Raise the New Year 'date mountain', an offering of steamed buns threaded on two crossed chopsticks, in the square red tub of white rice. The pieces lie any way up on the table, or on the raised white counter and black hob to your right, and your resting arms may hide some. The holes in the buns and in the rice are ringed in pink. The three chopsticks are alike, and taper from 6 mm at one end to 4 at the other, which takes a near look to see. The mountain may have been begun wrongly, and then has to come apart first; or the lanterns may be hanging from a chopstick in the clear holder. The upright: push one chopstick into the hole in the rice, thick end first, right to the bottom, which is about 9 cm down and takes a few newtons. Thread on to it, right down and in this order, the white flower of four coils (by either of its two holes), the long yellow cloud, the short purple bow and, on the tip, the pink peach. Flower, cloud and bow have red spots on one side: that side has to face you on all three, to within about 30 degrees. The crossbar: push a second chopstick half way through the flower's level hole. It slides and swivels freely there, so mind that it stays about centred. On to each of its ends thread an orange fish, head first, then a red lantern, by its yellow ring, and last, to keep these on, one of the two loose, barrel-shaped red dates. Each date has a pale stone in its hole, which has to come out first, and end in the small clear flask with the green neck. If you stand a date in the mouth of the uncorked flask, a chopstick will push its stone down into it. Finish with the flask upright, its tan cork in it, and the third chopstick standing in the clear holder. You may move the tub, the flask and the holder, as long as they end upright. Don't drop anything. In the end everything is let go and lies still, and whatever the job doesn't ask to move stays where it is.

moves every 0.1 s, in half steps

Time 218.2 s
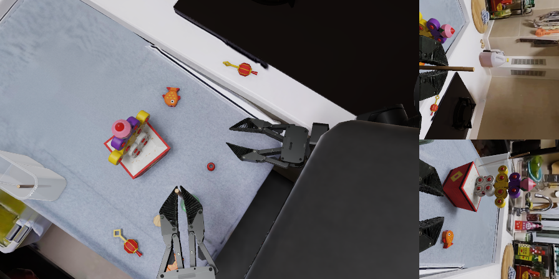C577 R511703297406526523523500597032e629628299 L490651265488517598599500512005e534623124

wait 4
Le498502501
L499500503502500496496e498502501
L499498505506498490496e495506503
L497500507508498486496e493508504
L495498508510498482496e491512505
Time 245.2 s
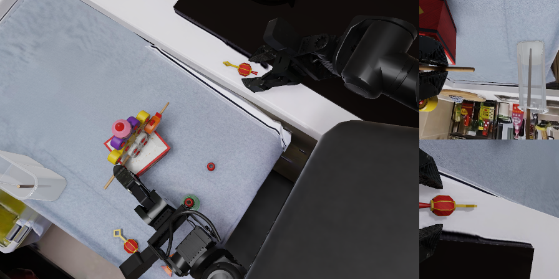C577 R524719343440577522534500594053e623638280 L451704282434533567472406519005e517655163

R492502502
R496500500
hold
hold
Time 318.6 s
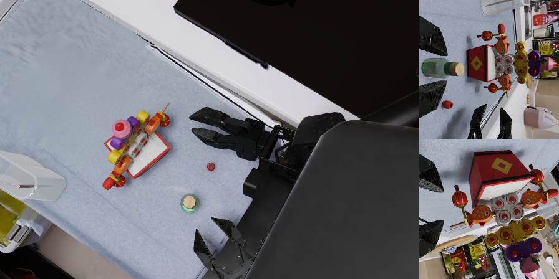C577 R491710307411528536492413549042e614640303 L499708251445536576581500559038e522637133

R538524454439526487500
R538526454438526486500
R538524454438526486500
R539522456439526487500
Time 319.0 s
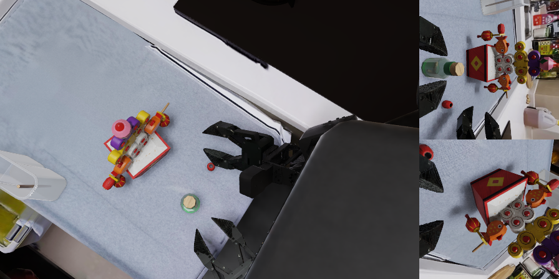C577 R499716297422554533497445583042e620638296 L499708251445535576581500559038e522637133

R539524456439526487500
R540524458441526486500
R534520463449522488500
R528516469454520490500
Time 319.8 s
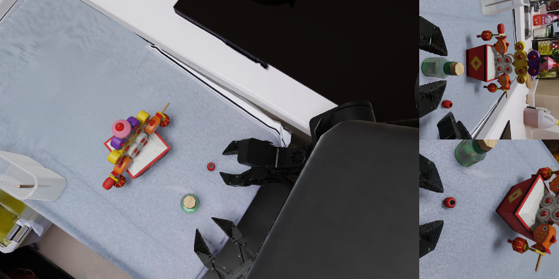C577 R509723285437577512516498599042e625635286 L499708251445535576581500559038e522637133

hold
hold
hold
hold
R496508498498502501500
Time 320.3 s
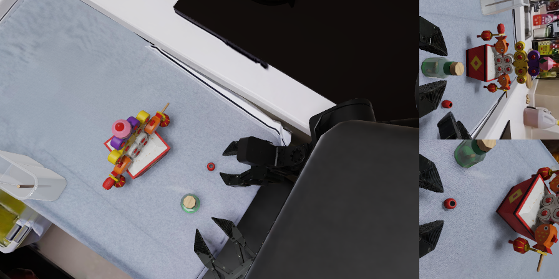C577 R509723285437577511516499599042e625636285 L499708251445535576581500559038e522637133

R491516496
R484528496499502503500
R473532497
R477534500
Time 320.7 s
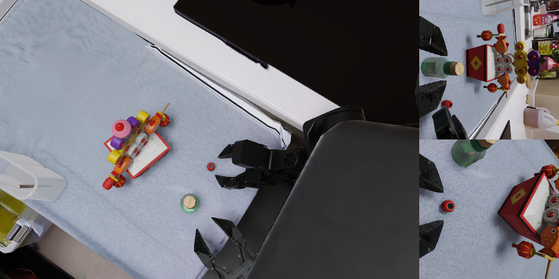C577 R506728284436576511518501598042e622639284 L499708251445535576581500559038e522637133

R474526504
R480518505
R486510504
R494504501
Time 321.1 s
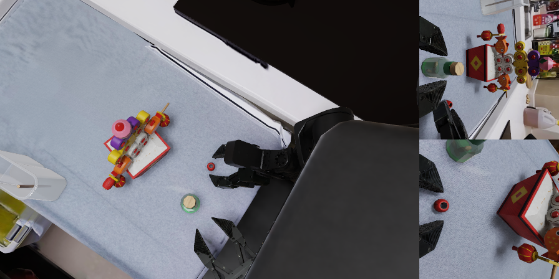C577 R503731285436576511518500598042e619641283 L499708251445535576581500559038e522637133

hold
hold
hold
R497502499500500500460
R498502501500500500460
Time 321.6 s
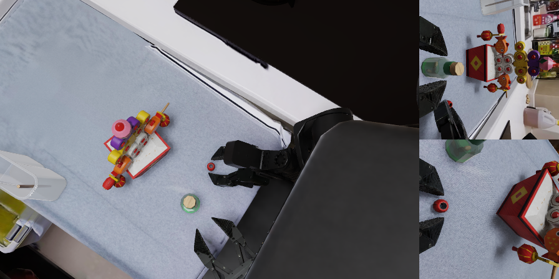C577 R502732285436576511518500598026e619641283 L499708251445535576581500559038e522637133

R500500500500500500467
R500500500500500500482
R500500500500500500482
R500500500500500500482
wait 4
R500486500
R500472500
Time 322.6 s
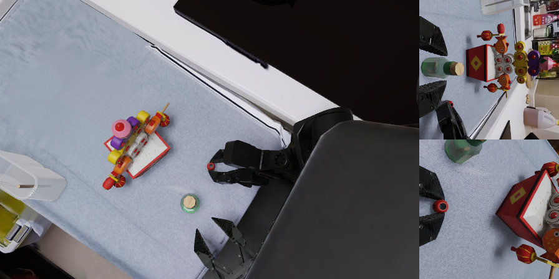C577 R502730284436576511518501598019e619641283 L499708251445535576581500559038e522637133

R499458503
R500452504498500501490
R494458517485504506490
R490468529474506511490
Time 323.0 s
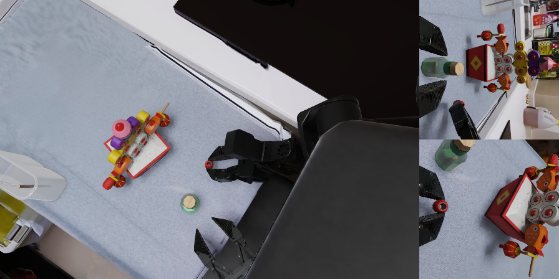C577 R501722285433574505518510598019e621639285 L499708251445535576581500559038e522637133

R484474556459510517490
R479474566446514523490
R481480586445518521490
R478478585443516522490
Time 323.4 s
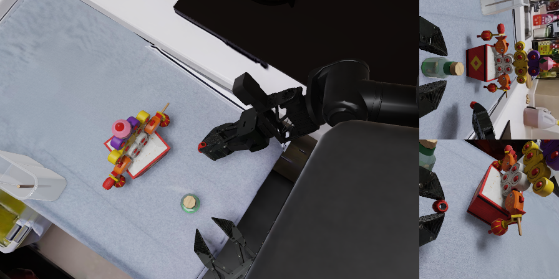C577 R497716293424563485521546586020e621639288 L499708251445535576581500559038e522637133

R471474587443518525490
R469474588442518523490
R470474583440516524490
R467472585441516526490
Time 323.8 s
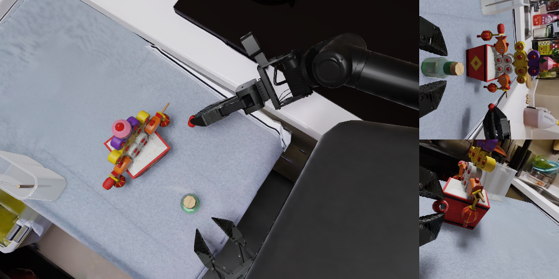C577 R491709309411533470515586548020e611644296 L499708251445535576581500559038e522637133

R467474582440518524490
R466474580440516524490
R470478567451514520490
R471482552463510515490
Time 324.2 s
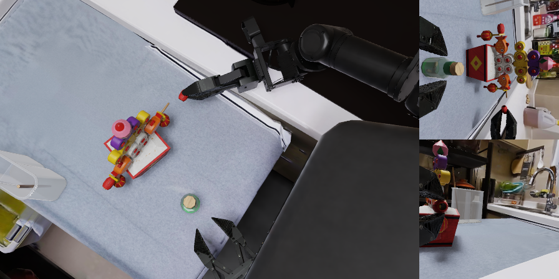C577 R486704323404506471504599510020e598648303 L499708251445535576581500559038e522637133

R475486520477506512490
R476494503489504504490
R483496487495502503490
R489500486
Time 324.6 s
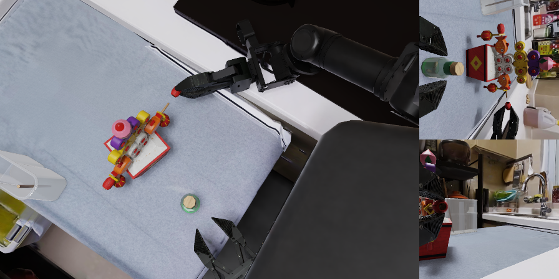C577 R482703324403500474500600502020e592649304 L499708251445535576581500559038e522637133

R494500490
R499500494
hold
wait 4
R498502497500498500490
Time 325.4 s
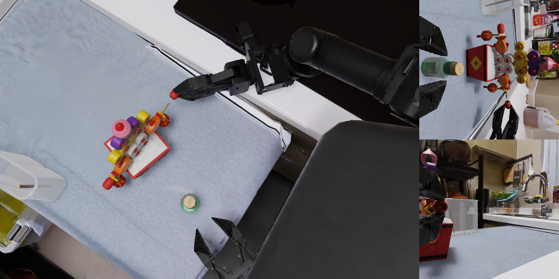C577 R481703322404500474500600501020e592650304 L499708251445535576581500559038e522637133

R496502493500496500490
R495504491502494499490
R496502493
R497502495
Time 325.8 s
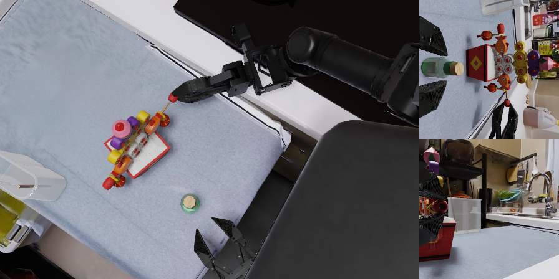C577 R480704321404500471500600502020e591650304 L499708251445535576581500559038e522637133

R496502493
R495500491
R496500493
R497500495
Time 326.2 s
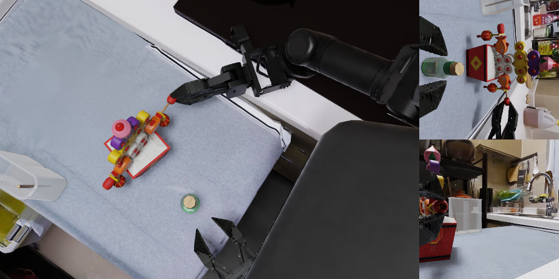C577 R479704320404501471500600502020e591650304 L499708251445535576581500559038e522637133

R497500495
R495500491
R493500488
R494500490
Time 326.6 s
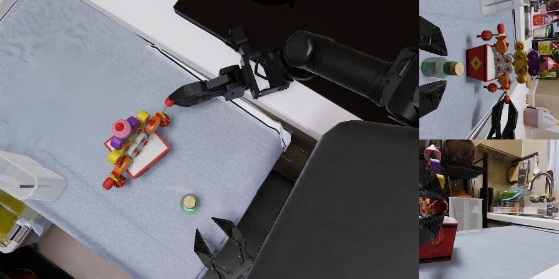C577 R478704318404501471500600502020e591650303 L499708251445535576581500559038e522637133

R494500490
R494500490
R495500491
R494500490
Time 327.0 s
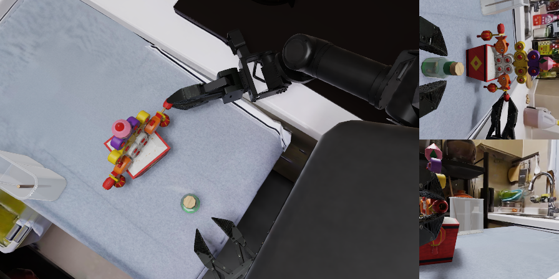C577 R477704316404501471500600502020e591651302 L499708251445535576581500559038e522637133

R493500488
R494500490
R495500491
R494500490
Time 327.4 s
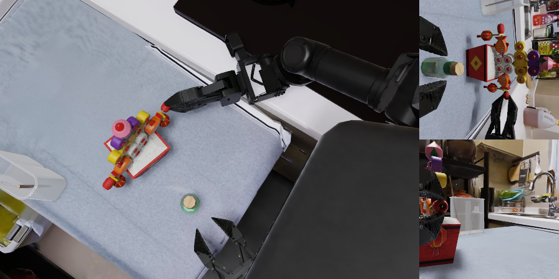C577 R476704315404501471500600502020e591651300 L499708251445535576581500559038e522637133

R495500491
R497500495
hold
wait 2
R500500500500498500514
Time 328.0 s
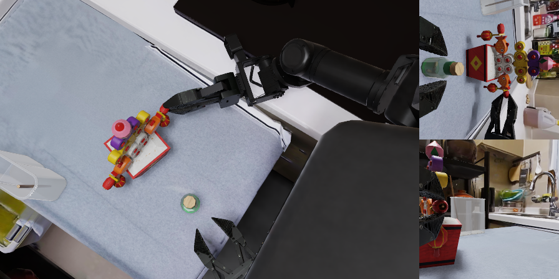C577 R475704314404500471500600502020e591651300 L499708251445535576581500559038e522637133

R500500500500498500514
R501500502500500500512
R501502502500500500505
hold
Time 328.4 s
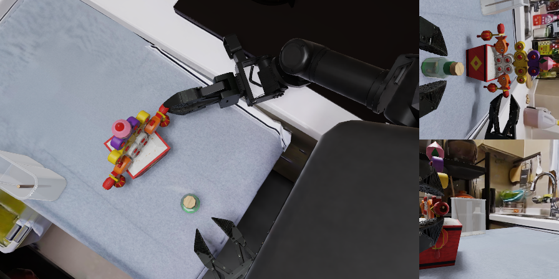C577 R475703313404500470500600502032e590651300 L499708251445535576581500559038e522637133

hold
hold
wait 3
R515500505
R528500509
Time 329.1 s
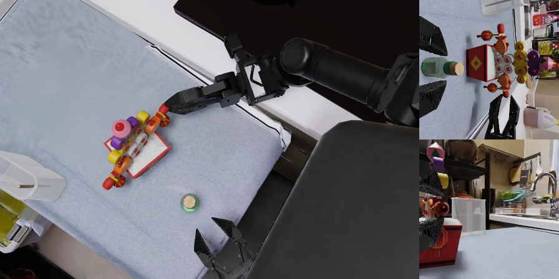C577 R477703314405500470499600502032e591651301 L499708251445535576581500559038e522637133

R557500517
R574498523
R570504524
R557504517
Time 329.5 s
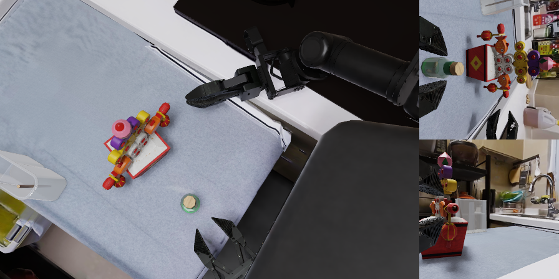C577 R489703318405500470499600502032e598648302 L499708251445535576581500559038e522637133

R538502510
R525502506
R511498503
R505498501
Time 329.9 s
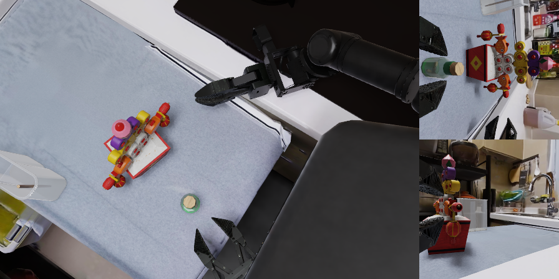C577 R493704319405500470500600502032e601647303 L499708251445535576581500559038e522637133

hold
hold
hold
hold
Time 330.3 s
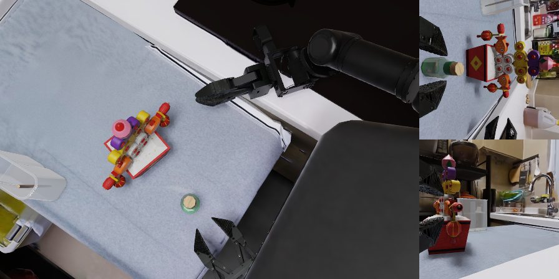C577 R493704319405500470500600502032e601647303 L499708251445535576581500559038e522637133

hold
hold
hold
hold
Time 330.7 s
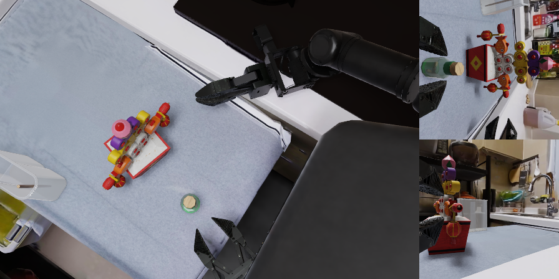C577 R493703319404500470500600502032e601647303 L499708251445535576581500559038e522637133

hold
hold
hold
hold
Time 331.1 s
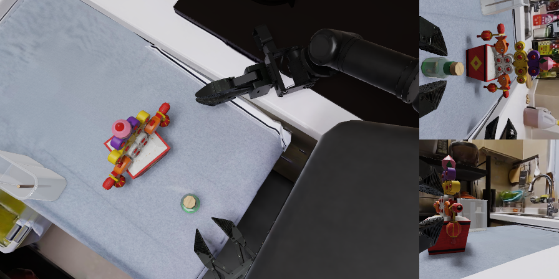C577 R493703319404500470500600502032e601647303 L499708251445535576581500559038e522637133

done
